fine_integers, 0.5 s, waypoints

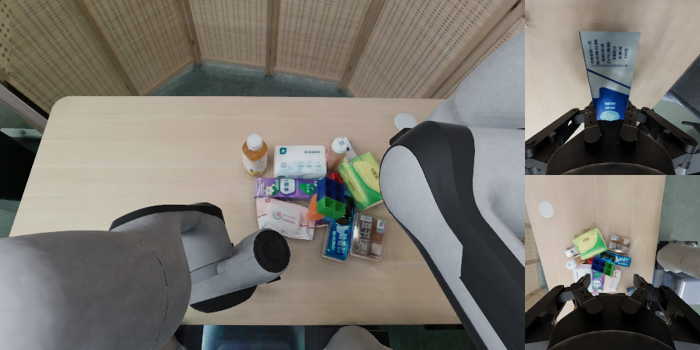R 334 -252 309, 0 1 -100, -100 -1 0, 85. L 175 74 27, -10 32 -94, -95 -30 0, 46. Camera 153 -14 795, 37 0 -93, 3 -100 1
33373,-25168,30858,-22226,22090,132,8499,17499,7396,2672,-23416,17239,4102,4558

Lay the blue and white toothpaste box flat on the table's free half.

33373,-25168,30858,-22226,22090,132,8500,18251,8557,7844,-23417,17226,4115,568
